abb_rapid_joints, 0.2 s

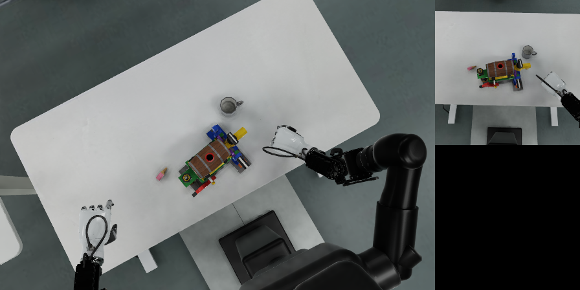R joints 96 -33 -56 109 -100 -20 -39, 364 -216 58, -11 14 -98, 81 59 0, 26, tips -67 133 179, -67 174 195, -65 125 143, -84 131 131, -103 137 120. L joints -22 78 -69 -94 97 -24 -15, 417 345 255, 3 -38 -93, 92 -35 18, 53, tips 38 103 195, 40 187 209, 45 124 155, 66 127 146, 87 134 139. Camera 343 54 1395, 9 -5 -99, -48 -88 0
T_ROB_R: MoveAbsJ [96.4,-33.2,-56.4,109.3,-100.4,-20.0,-38.7], vmax, fine, tool0;
T_ROB_R: g_MoveTo 25.7;
T_ROB_R: Set_thumb [-67.1,133.1,179.2];
T_ROB_R: Set_index [-67.2,174.1,195.1];
T_ROB_R: Set_middle [-65.3,125.0,142.6];
T_ROB_R: Set_ring [-83.9,131.1,130.7];
T_ROB_R: Set_little [-102.6,137.3,119.6];
T_ROB_L: MoveAbsJ [-22.4,78.3,-69.3,-94.2,96.7,-23.6,-15.2], vmax, fine, tool0;
T_ROB_L: g_MoveTo 52.9;
T_ROB_L: Set_thumb [37.8,103.4,195.2];
T_ROB_L: Set_index [39.9,187.0,209.0];
T_ROB_L: Set_middle [45.5,124.2,154.5];
T_ROB_L: Set_ring [66.3,127.2,145.6];
T_ROB_L: Set_little [86.8,133.9,139.3];

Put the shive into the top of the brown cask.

T_ROB_R: g_MoveTo 0.0;
T_ROB_L: g_MoveTo 55.8;
T_ROB_L: Set_thumb [37.8,104.2,195.2];
T_ROB_L: Set_index [39.9,186.9,209.1];
